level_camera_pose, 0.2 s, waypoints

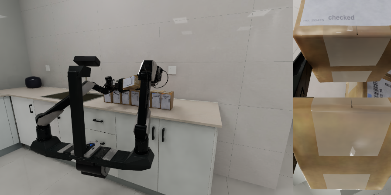R -76 137 1136, -83 25 50, 0 90 -44, 106. L -150 167 1198, 92 -17 -36, 0 90 -44, 82. Camera 371, 0 22 97, 100 0 0
R481534534417525550500590456106 L462542549592483464500590456082

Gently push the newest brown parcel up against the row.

R489532530418525551499590456106 L462542549592483464500590456062
